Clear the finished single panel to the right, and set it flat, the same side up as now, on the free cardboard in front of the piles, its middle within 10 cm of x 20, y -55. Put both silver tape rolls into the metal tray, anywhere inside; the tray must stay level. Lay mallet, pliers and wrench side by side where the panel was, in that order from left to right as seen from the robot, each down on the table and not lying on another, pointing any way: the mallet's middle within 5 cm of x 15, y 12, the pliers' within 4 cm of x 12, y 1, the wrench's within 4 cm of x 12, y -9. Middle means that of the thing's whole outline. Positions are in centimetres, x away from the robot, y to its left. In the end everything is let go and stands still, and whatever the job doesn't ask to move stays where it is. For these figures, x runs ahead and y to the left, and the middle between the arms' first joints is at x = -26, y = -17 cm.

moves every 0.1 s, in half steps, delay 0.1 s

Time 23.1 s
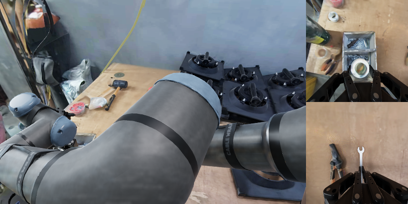C536 R513676375500600500597500476008 L408656370502598521600500494063

L504502499
L504502499
L504502499
L504502499
L504502499
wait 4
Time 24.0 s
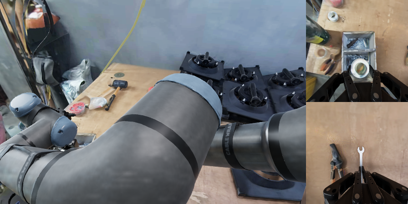C536 R513676375500600500597500476008 L409656369502598521600499494063

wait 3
R500502500 L498502499
L495506497
R500508500 L492524494
R500512500 L490544492
R500518500 L492570494
R500524500 L495594495
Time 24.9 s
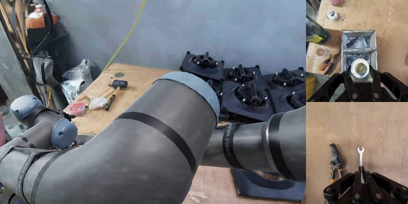C536 R513677375500600500597500476008 L408660369502598521600499494063

R500526500 L497594497
R500526500 L498590499
R500520500 L498566501
R500516500 L498546501
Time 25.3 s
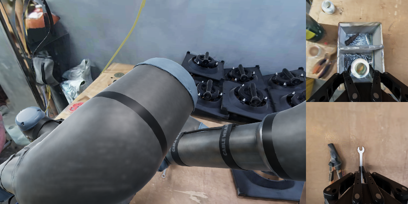C536 R513679375500600500597500476008 L408671368502598521600499494063

R500510500500500500519 L500528500500500500514
R500508500500500500519 L500514500500500500510
R500506500500500500519 L500508500500500500510
R500504500499500498519 L498504501500500500510
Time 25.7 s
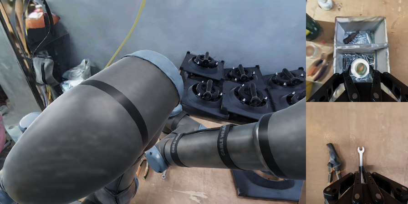C536 R513680375500600500597500476018 L408674368502598521600499494063

R500504500499500498508 L498502501500500500510
hold
hold
hold
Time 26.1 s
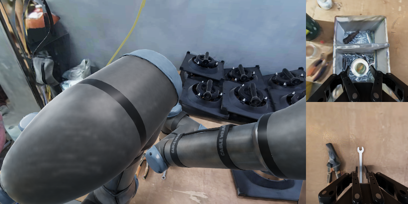C536 R513680375500600500597500476026 L408674368502598521600499494073

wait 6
R500492500 L500492500
R500486500 L500486500
R510474499 L500450500
R520462497 L500416500
R550444492501500502513 L489392528496502501500
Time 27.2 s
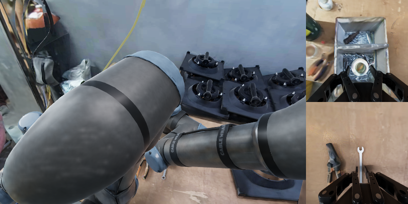C536 R514679375501600499597499476026 L408671368502598521600499494073

R578430489501500502513 L476380556492504502500
R605420483501500502522 L457392605488506501500
R625414480500500500522 L439408648486506502500
R643410475500500500518 L424434683486506502505
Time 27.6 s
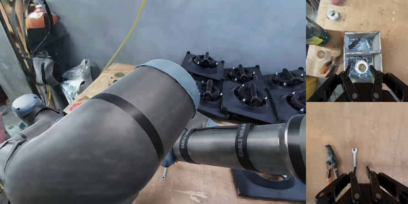C536 R523671373500600500597500476039 L404657376502598518600500492073

R653410474500500500516 L413456709486506502505
R652414472500498500516 L409478718486506502507
R646418474500498500515 L408494723486506502507
R644422475500498500518 L409514720486506502507
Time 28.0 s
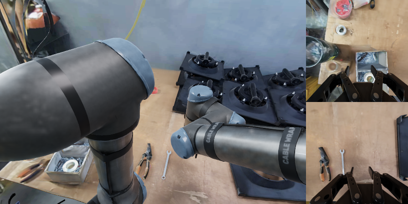C536 R541660371500600500597500476055 L393652401501599512599500490078

R644422475500500500517 L411532718486506502505
R643424475500500500520 L415560704486506502505
R643424475502500499518 L422582692486506502500
R627430479502500499515 L436598657486506502500
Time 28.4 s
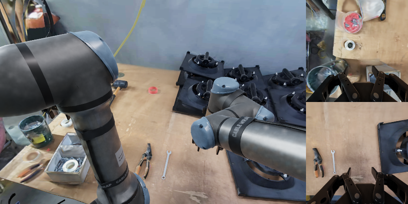C536 R558651368500600499597500476072 L382656426500600506599500487082

R613438481502498499514 L448604628486504502500
R583454485500498500507 L466588588490504501500
R559468490500500500507 L479568558492502500500
R535480492 L490544532
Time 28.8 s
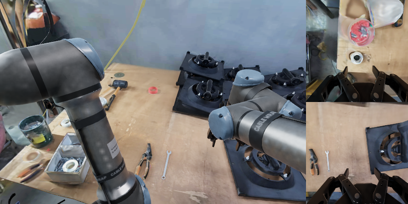C536 R570644366500600500597500477086 L375667440500600501599500485084

R520488497 L497526518
R510492497 L500514508
R506496498 L501506504
R502496499 L502504501
